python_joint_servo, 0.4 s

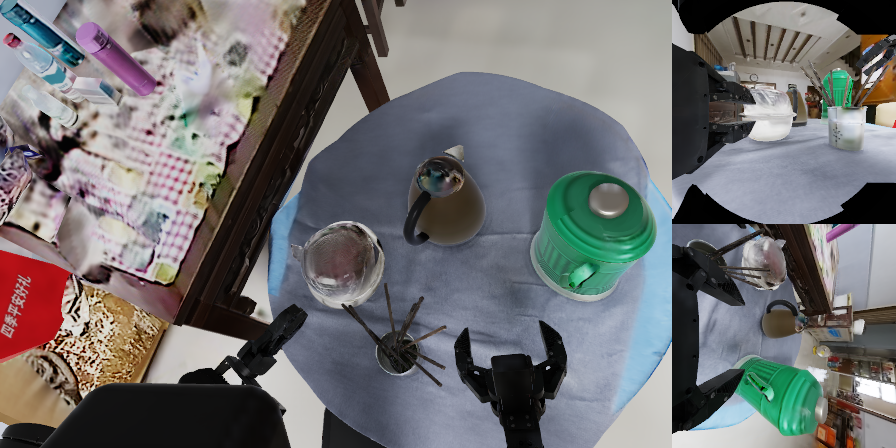R joints 59 -10 -1 -144 -6 24 1, 278 -216 236, 82 13 -55, 16 -99 0, 108. L joints 12 32 -24 -57 -84 -20 60, 294 214 87, 78 -62 -4, -3 3 -100, 34. Camera 149 -210 1062, 32 33 -89, 10 -95 -31
right.servo_j([1.027, -0.177, -0.014, -2.510, -0.101, 0.410, 0.010])
right.gripper.move(0.108)
left.servo_j([0.201, 0.560, -0.413, -1.000, -1.471, -0.348, 1.046])
left.gripper.move(0.034)

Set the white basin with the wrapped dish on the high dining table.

left.servo_j([0.069, 0.472, -0.458, -0.876, -1.498, -0.346, 1.029])
